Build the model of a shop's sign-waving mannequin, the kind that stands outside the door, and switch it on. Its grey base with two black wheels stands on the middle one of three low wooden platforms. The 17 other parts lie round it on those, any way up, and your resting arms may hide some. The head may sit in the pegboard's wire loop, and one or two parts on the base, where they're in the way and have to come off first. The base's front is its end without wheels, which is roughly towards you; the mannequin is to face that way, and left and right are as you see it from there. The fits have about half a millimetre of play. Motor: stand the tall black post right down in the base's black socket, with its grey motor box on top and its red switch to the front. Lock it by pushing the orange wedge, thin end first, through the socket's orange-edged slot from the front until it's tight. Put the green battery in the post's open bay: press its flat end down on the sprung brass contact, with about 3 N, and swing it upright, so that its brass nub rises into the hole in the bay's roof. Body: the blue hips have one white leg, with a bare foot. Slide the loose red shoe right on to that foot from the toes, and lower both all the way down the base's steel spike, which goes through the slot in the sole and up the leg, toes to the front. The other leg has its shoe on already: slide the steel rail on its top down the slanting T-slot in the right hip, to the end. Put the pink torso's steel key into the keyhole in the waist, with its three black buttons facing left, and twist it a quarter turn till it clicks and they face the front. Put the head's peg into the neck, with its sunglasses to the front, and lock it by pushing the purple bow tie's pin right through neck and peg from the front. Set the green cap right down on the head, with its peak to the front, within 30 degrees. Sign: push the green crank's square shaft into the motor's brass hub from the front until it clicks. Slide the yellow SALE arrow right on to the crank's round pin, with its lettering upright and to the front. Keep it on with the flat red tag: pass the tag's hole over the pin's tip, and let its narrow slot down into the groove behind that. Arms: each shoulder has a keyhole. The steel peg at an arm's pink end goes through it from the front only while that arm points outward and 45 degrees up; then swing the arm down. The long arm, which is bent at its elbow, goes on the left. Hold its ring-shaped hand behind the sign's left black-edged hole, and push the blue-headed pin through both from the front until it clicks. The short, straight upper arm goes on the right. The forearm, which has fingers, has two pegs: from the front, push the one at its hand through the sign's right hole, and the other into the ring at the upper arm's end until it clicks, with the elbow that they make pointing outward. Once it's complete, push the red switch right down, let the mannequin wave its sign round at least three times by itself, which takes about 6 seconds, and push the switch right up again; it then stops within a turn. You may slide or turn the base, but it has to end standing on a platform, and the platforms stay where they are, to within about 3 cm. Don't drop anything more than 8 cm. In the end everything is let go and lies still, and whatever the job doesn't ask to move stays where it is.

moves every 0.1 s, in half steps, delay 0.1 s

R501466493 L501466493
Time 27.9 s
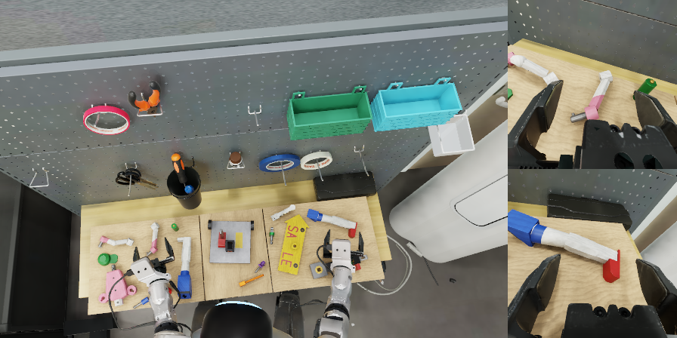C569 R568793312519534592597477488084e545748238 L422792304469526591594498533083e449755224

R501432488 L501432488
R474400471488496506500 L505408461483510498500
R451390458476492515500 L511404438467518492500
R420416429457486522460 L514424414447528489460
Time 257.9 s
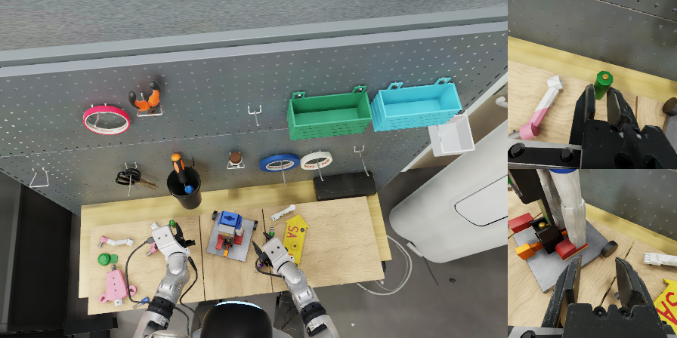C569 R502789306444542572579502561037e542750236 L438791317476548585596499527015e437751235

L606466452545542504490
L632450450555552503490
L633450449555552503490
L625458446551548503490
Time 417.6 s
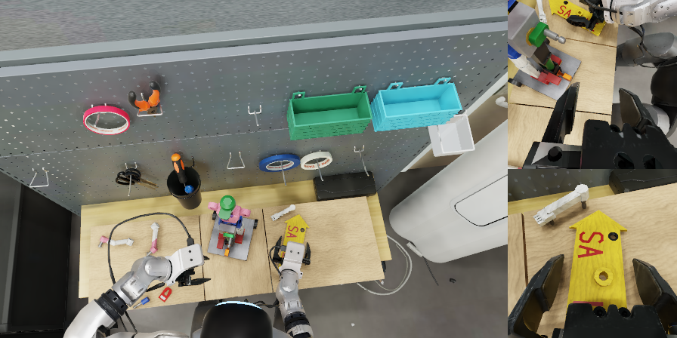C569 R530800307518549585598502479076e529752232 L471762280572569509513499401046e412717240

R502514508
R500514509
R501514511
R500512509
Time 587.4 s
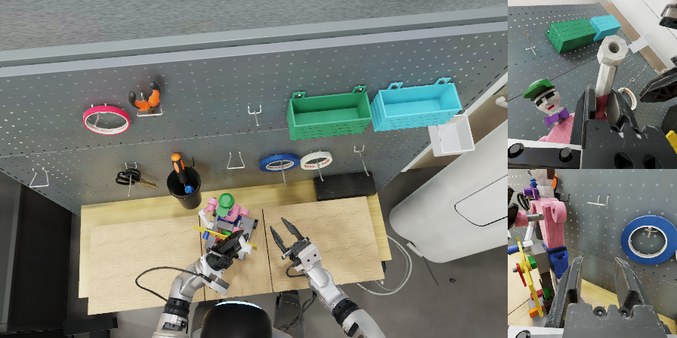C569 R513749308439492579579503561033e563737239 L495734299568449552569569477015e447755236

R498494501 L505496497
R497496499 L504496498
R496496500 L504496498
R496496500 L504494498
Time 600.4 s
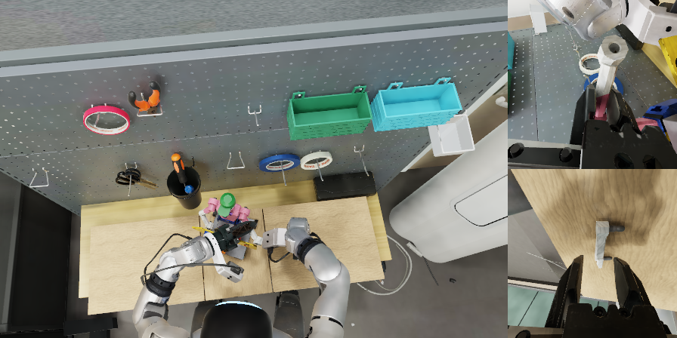C569 R535793295521595477511521597033e540723273 L500745307583529548462592509015e436747253

R505496504
R509512504
R513524503
R517528502
R517524502502500495500
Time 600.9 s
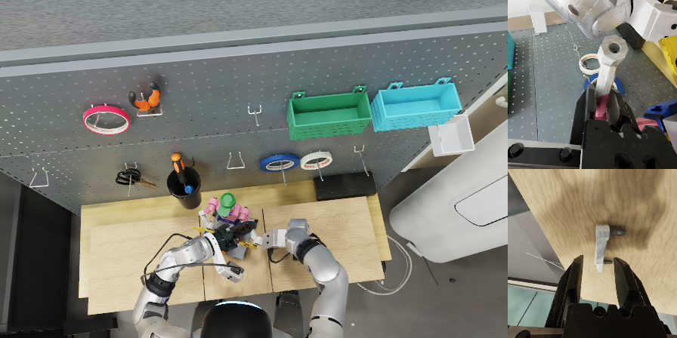C569 R536796294521595477511521597033e539724272 L500745307583529548462592509015e436747253

R514520502
R513518503
R515514503
R514514502
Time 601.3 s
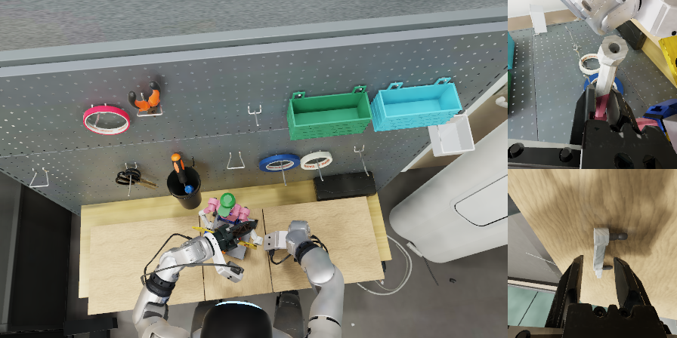C569 R537800294522595477511521597033e537727271 L500745307583529548462592509015e436747253

R514516502
R512514501
R511508503
R511502503
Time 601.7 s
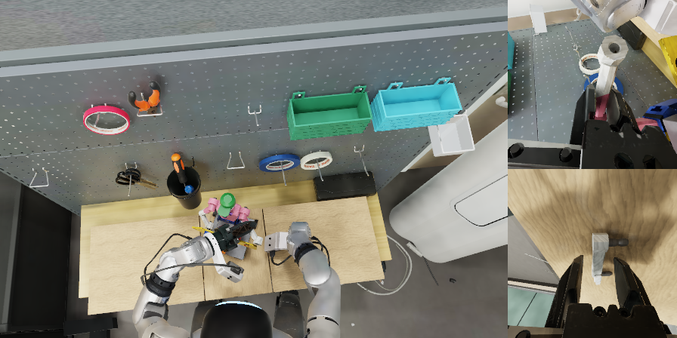C569 R538802294521595477512521597033e536729270 L500745307583529548462592509015e436747253

R510500502
R507500501
R507500501
R507500501
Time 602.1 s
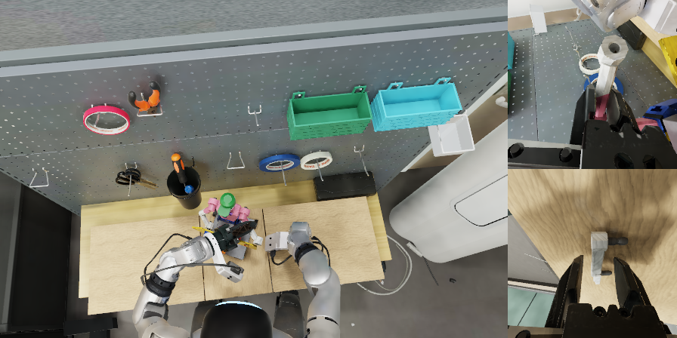C569 R538802294521595477511521597033e536729270 L500745307583529548462592509015e436747253

R507500501
R507500501
R510500502
R510500502
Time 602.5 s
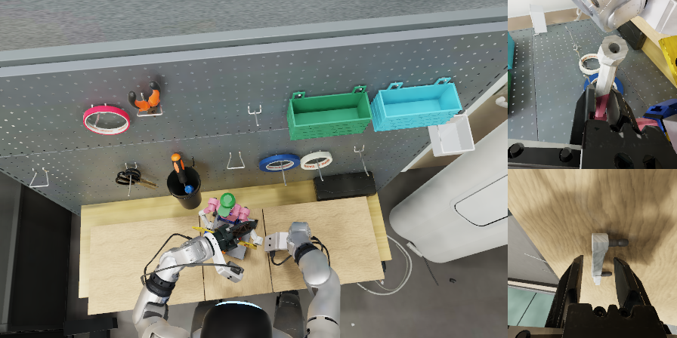C569 R537802294521595477511521597033e536729270 L500745307583529548462592509015e436747253

R510500502
R510500502
R510500502
R510502502
R513504503
R513502503500500496468
R510502502500500496467
R509500500500500496481
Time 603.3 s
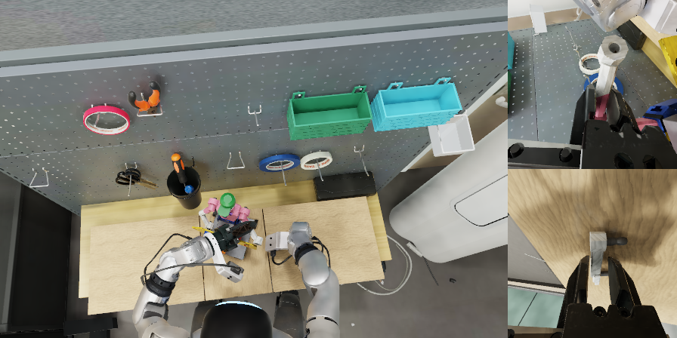C569 R538802294522595477512521597012e535729270 L500745307583529548462592509015e436747253

R507500501501500497489
R507500501501498497489
R507500501501498497489
R507486501
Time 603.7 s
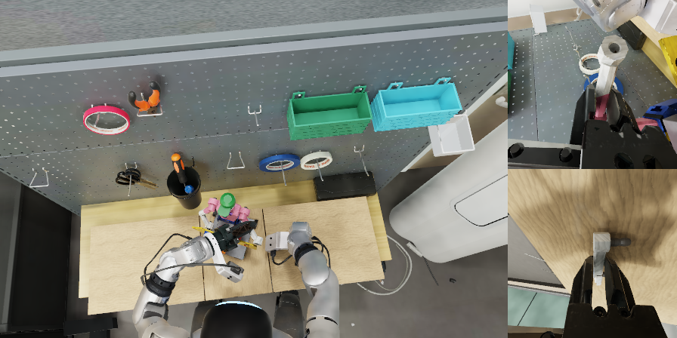C569 R538802294522595477511521597012e536729270 L500745307583529548462592509015e436747253

R507474501
R505450502
R500436500
R496452497
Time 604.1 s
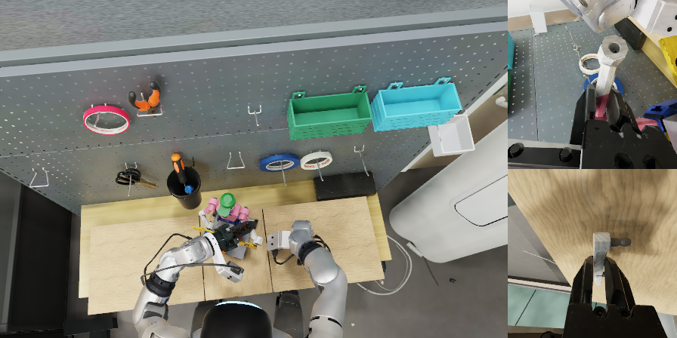C569 R540795295524595479511519598012e540725272 L500745307583529548462592509015e436747253

R492480493
R494498497
hold
hold
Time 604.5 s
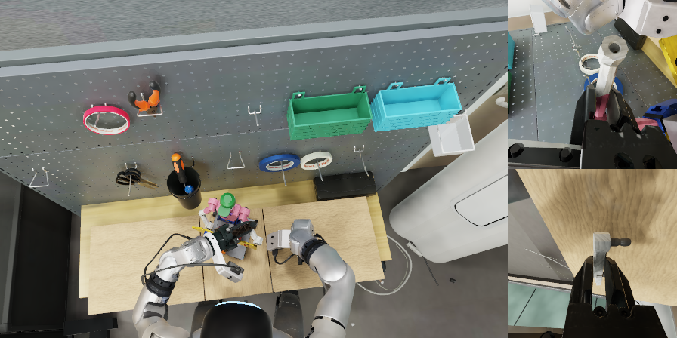C569 R539793294524595478510521597012e543721272 L500745307583529548462592509015e436747253

hold
hold
hold
hold
hold
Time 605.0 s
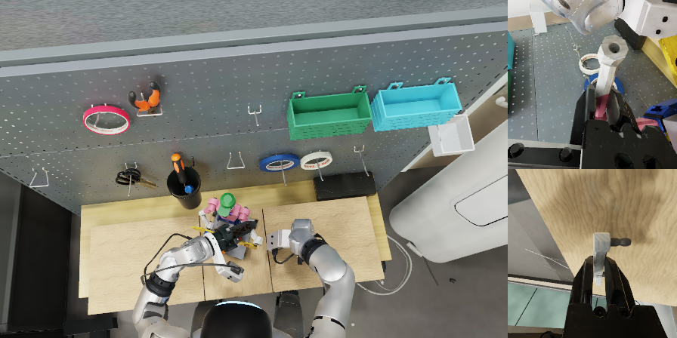C569 R539793294523595477510521597012e544721272 L500745307583529548462592509015e436747253

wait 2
R492488497506498520490
R484478495509496540490
R469464493515494564490
R449460488518490578490
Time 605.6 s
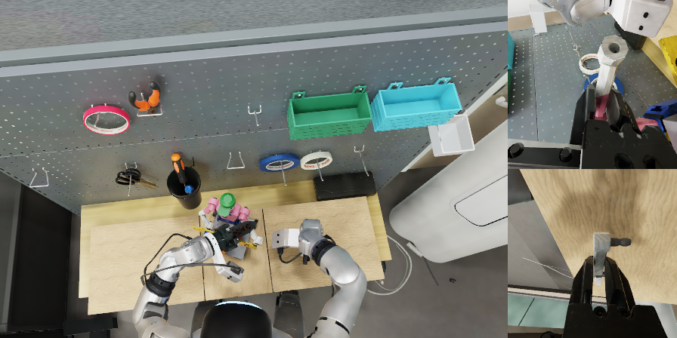C569 R540789294507598482508517598012e552718268 L500745307583529548462592509015e436747253

R435450487523496587490
R424444488528502589490
R414438486528508589490
R413434489530512588490
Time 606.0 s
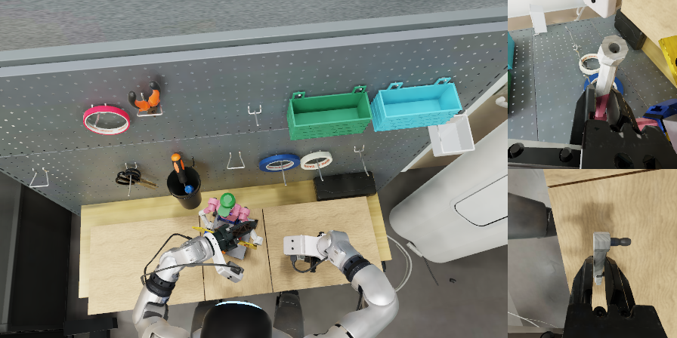C569 R532782290460592495506508600012e565715257 L500745307583529548462592509015e436747253

R410430488530514588490
R412426487530514588490
R399424478525508588490
R388424470524502589490
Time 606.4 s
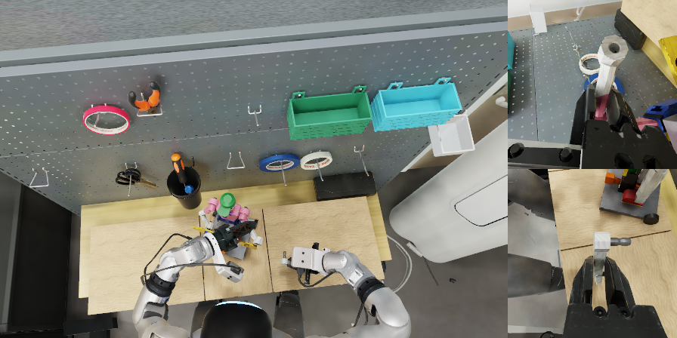C569 R518773285422561510512499599012e569720248 L500745307583529548462592509015e436747253

R390424474521502588490
R400422482520508586490
R427420506514524583490
R445418524508534581490
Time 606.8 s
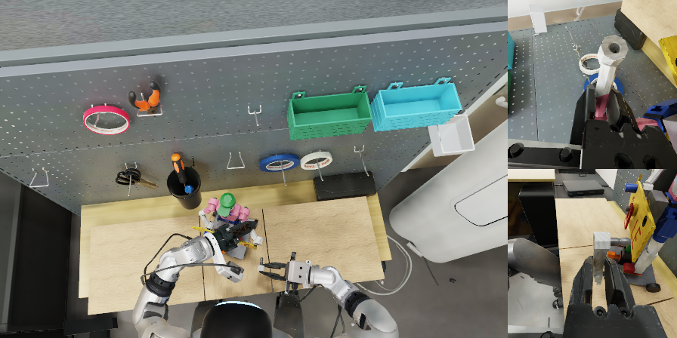C569 R499762281402513517517497598012e565731244 L500745307583529548462592509015e436747253

R466430531504534565490
R480444526502528551490
R494468514501516529490
R500484504499508516490
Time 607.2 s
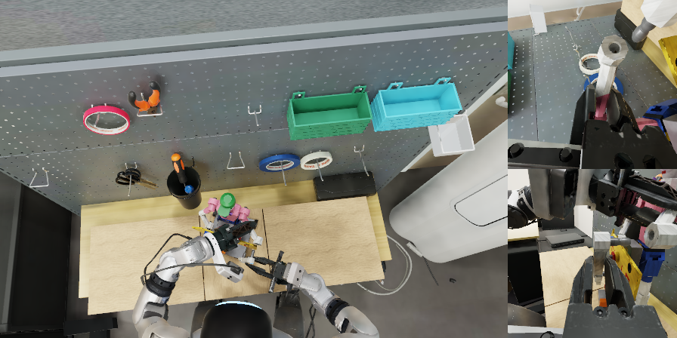C569 R494752285407482533533503594012e559739242 L500745307583529548462592509015e436747253

R504494500500504504490
R503496496
R502496495
R501496493
R501496493
R501498493
R501498493
R501498493
R501498493
R501498493
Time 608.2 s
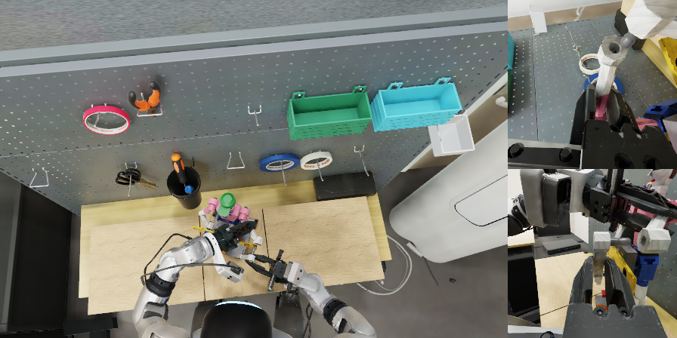C569 R495752286408481534534503594012e558740241 L500745307583529548462592509015e436747253

R500496496
R498496496
hold
hold
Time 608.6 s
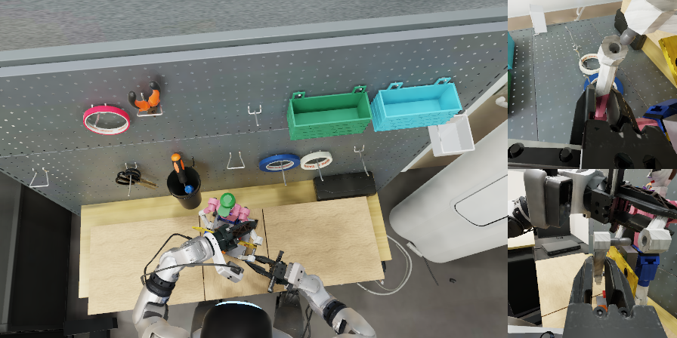C569 R495752286408480535535504594012e558740241 L500745307583529548462592509015e436747253

hold
hold
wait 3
R505500504501498502490 L500500500501500502490
R507500510 L500500500500500504490
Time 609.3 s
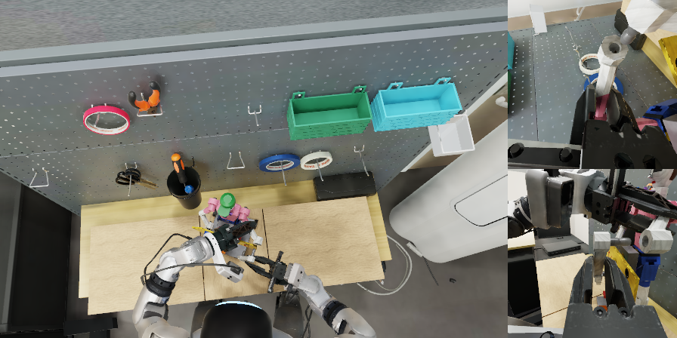C569 R494752285408480534534503594012e558741241 L500745307583529548462592509015e436747253

R511500517500496504490 L498502501
R508498516 L499502498500502504490
R506498512
R504498507
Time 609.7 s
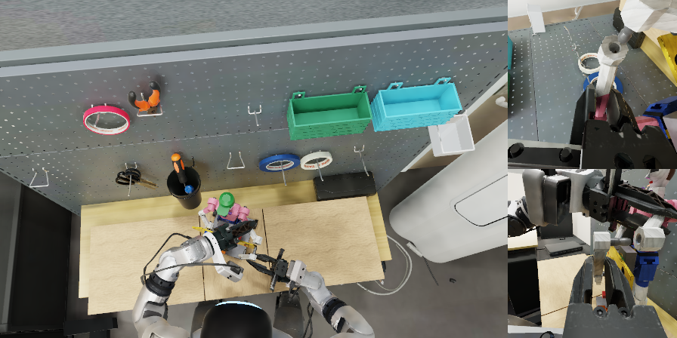C569 R496752287408479532532504595012e557741242 L500745307582531548460591510015e436746254

R501496506
R500496504
R500496504
R500496504
R500496504
R500496504
R500496504
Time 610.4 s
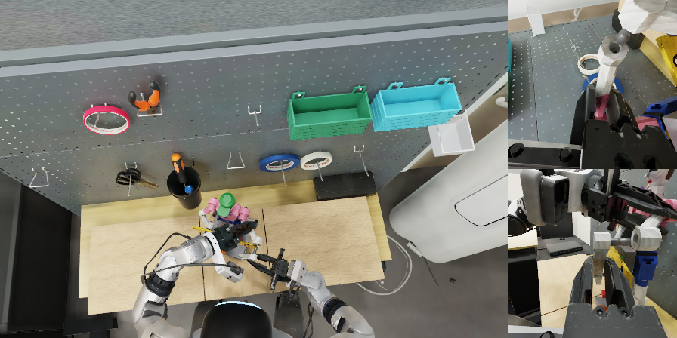C569 R496752287408479532532504595012e557741242 L500745307582531547460591510015e436746254

R502498504
hold
hold
hold
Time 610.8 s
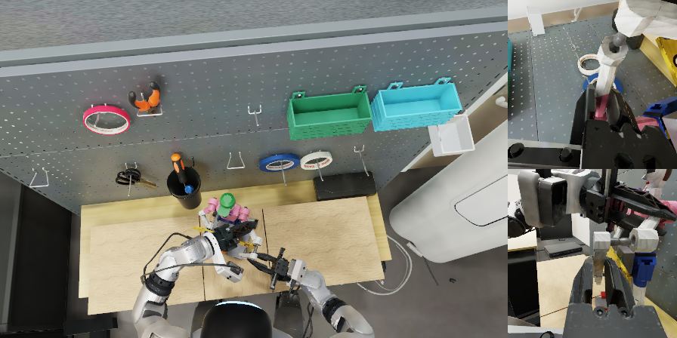C569 R496752287408478532532504595012e557741242 L500745307582531547460591510015e436746254

hold
R498498501
R497496499
R497498499
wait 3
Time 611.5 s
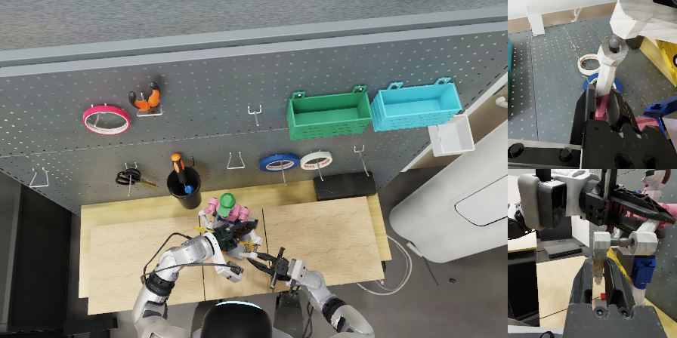C569 R496751287408478532532504595012e557741242 L500745307582531547460591510015e436746254

hold
R499504503
R501504506
R503502510501500497490
R505500513
R504498512
R504500507
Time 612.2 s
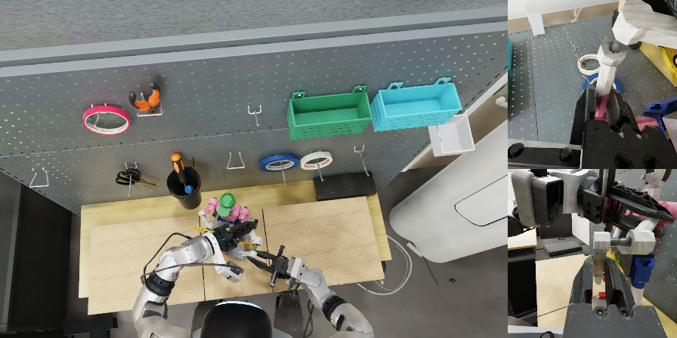C569 R496752289407479531532502595012e557741243 L500745307582531547460591510015e436746254

R502500504
R502500504
R502500504
R502500504
R502500504
R502500504
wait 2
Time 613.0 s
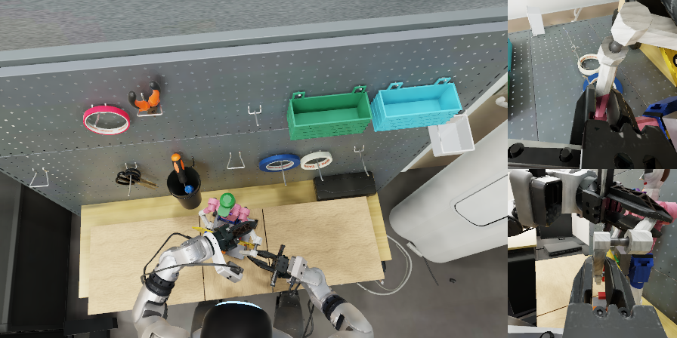C569 R496752289408479532532503595012e557741243 L500745307582531547460591510015e436746254

hold
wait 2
R502500504
R502500508
R503500510
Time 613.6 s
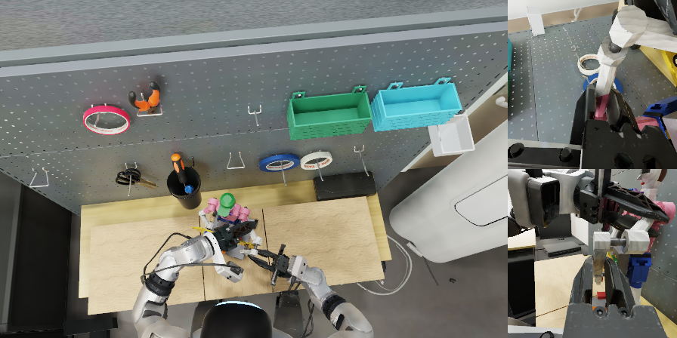C569 R496752290408479533533503594012e556741244 L500745307582531547460591510015e436746254

R505500509
R503500505
R502500504
hold
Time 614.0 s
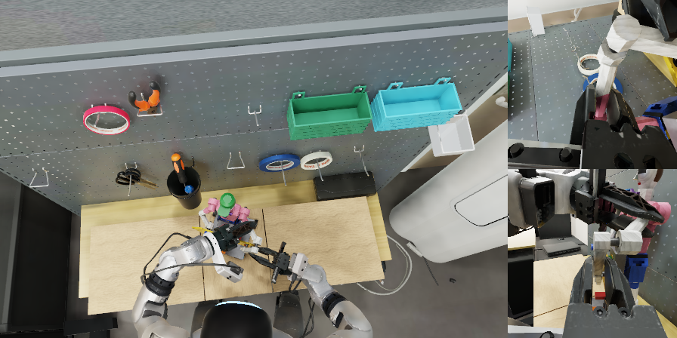C569 R497752291408479532532503595012e556741244 L500745307582531547460591510015e436746254

hold
R503500505
R505500509497502499490 L499500498
R505500513497504499490
R505500513498506501490
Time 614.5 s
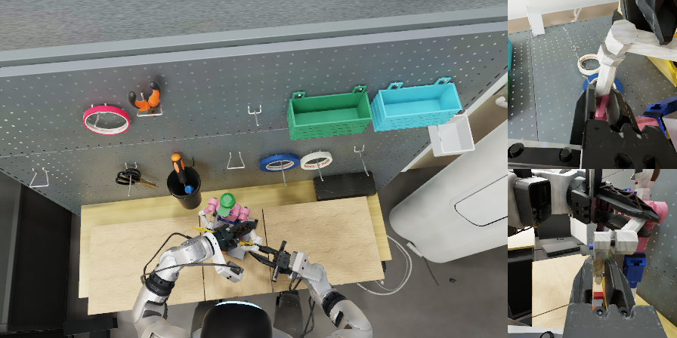C569 R497752292408479533533504594012e556741245 L500745307582531547460591510015e436746254

R505500509
R502500504
hold
hold
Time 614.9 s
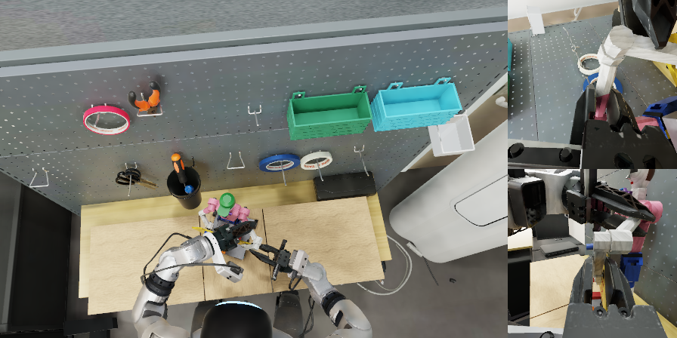C569 R497752293408479534534504594012e556741245 L500745307582531547460591510015e436746254

hold
R504500503
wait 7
R501500502500500500514 L500500500500500500514
R501500502500500500510 L500500500500500500511
R509502495500498500508 L493496495500500500509
R510504481502494499500 L485490492
R510504481502494499500 L486490494
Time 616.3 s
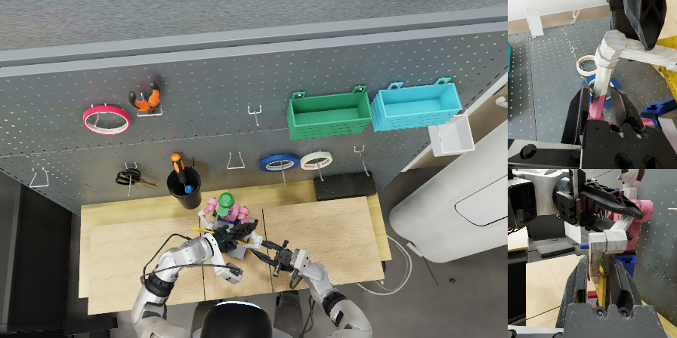C569 R500752294410479537537505593021e556741244 L499745305582533546459591509024e435746253

R509502482503492501500 L486488494
R507502483503492501500 L488488495
R510502484502494499500 L486488494
R507502483502494499500 L487488496
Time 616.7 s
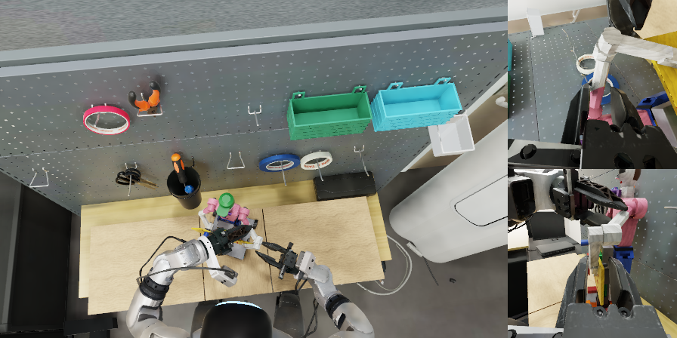C569 R502753293410479537537505593021e557740243 L497744304582532546459591509024e432745251

R507502483503492501500 L484490495
R506502481501492502500 L486490494
R503502485501494502500 L492490497
R497500486500492500500 L496492502
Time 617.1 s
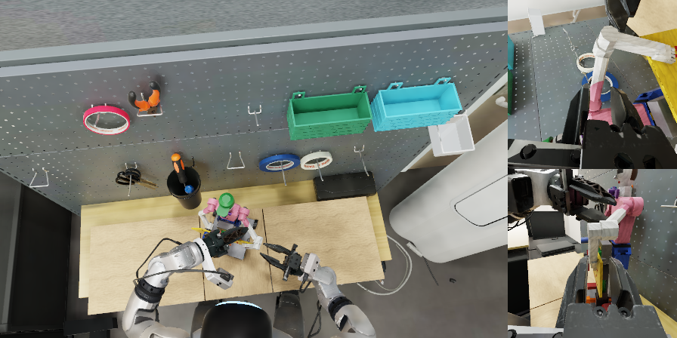C569 R505754292410479538537505593021e558740242 L494743302582532546459591509024e431745250

R492498488503492501500 L497496504
R492500488502492499500 L497496504
R490498489502492499500 L497496504
R490498489502492499500 L499496503
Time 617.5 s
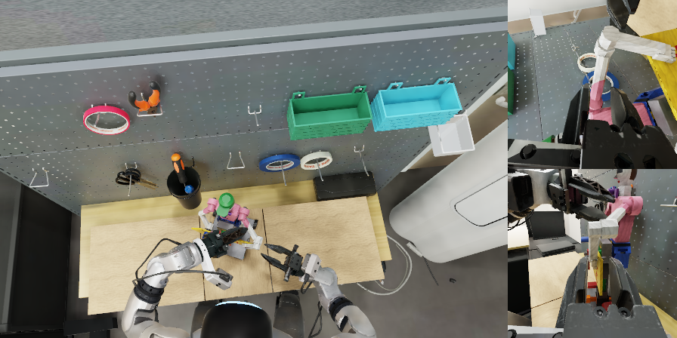C569 R505754292410479537537505593021e558740242 L494743302583532546459591510024e431745250

R490498489503492501500 L499496503
R490500489502492499500 L499496503
R490498489502492499500 L499498503
R492498488502492499500 L498498505
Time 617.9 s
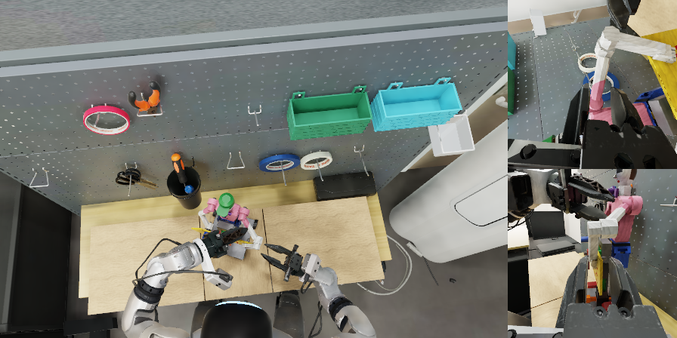C569 R505754292410479537537505593021e558740242 L494743302583532546459591510024e431745250

R489498488503492501500 L498498505
R489498488503492501500 L498496505
R490500489502492499500 L498496505
R492500488502492499500 L498496505
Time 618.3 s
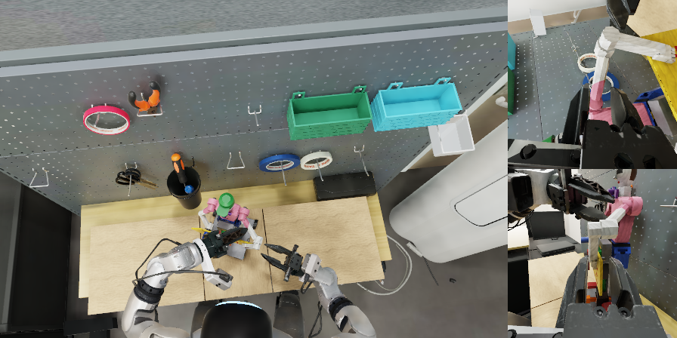C569 R505753292410479537537505593021e558740241 L494743302583532546459591510024e430745247

R492500488502492499500 L498496505
R515508490500502496500 L480516483494490483500
R541516492497512495500 L462536461485482467500
R570528484496518488500 L440552445474468455500
R583530477498520488500 L433548445473462451500
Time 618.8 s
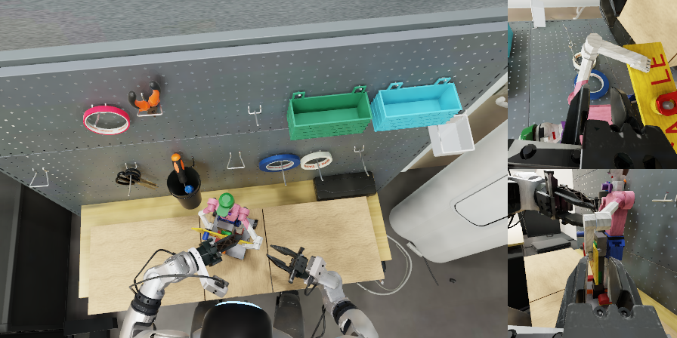C569 R512756291413483545545506589021e560739238 L489750296582525551474597495024e431747236

R591536471498520483500 L441548456465460446500
R591534471499520485500 L455548469461462446500
R577528474498516488500 L461556477455462444493
R560524480499512489500 L461564477451458444493
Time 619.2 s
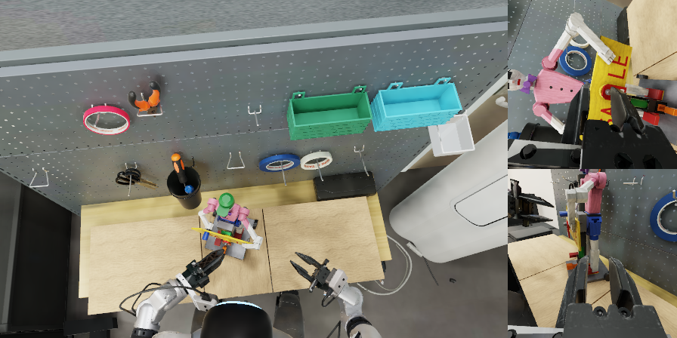C569 R529762287420492559559503581021e563738232 L479759290573514567510595470023e435747217

R530514484499504494500 L463572481450456443487
R510508488 L468578481450456443491
R494504489499494498500 L476584488449458441491
R493504490499494498500 L483588493450460438495
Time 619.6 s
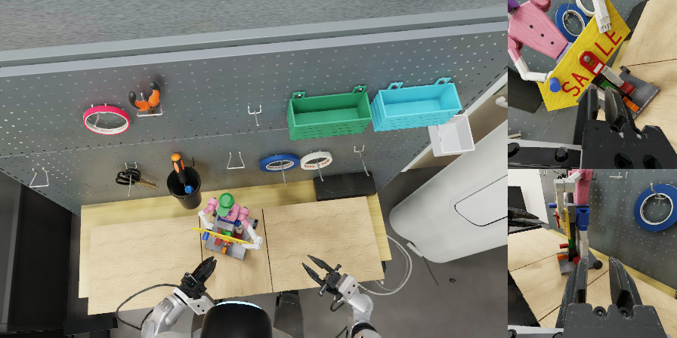C569 R534763287422493562562502578021e563738230 L472771288558513581549574453008e441748212

R492506488499494498500 L497588504451464435492
R492506488499492498500 L510588511453468432495
R492506488499492498500 L524592512451470431500
R490506489497492499500 L532598510449470432500
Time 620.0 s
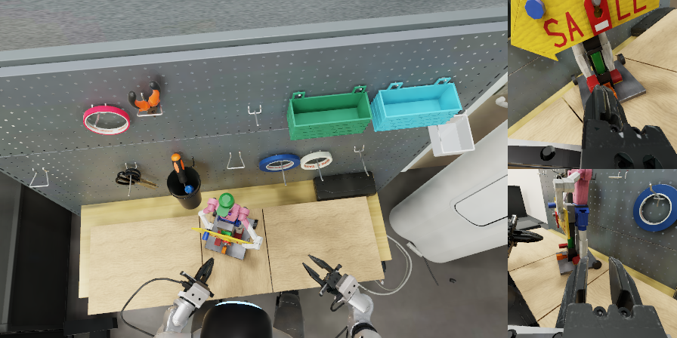C569 R534764287422494562562501578021e563738230 L471785292544515589581535454000e447751216

R490504489498494501500 L533588503455476444500
R490504489498494501500 L530578498462482457500
R490502489498492501500 L524548490476492476500
R490504489498492501500 L519524488487500489500
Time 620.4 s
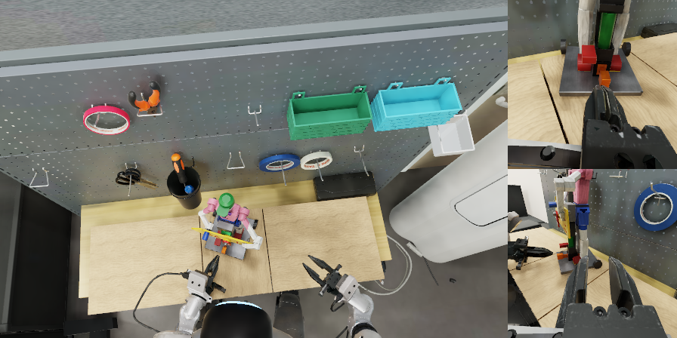C569 R534763287422494562562501578021e563738230 L474797295536523590593501463000e452755222

R490504489497494499500 L516508487496504497500
R490504489499494498500 L517504489
R490504489499492498500 L517504489
R488508486499490498500 L518502491
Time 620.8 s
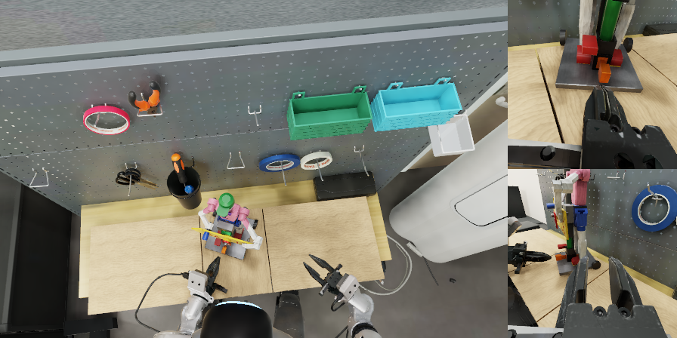C569 R534763287423493563563502577021e563738230 L474798294536524590593500463000e453755223

R488508486497492499500 L518502491
R487506489497492499500 L518502491
R488504490499492498500 L518502491
R489506488499492498500 L518502491
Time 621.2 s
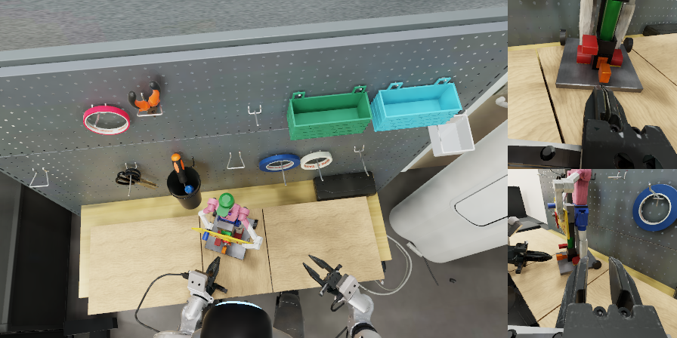C569 R534763287423493563563502578021e563738230 L474798294536524590593500463000e453755223

R489506488499492498500 L518502491
R489504488499492498500 L518502491
R487504489499492498500 L518502491
R487504489499492498500 L518500491
R488506486497490499500 L514502493
R488506486497490499500 L512502494
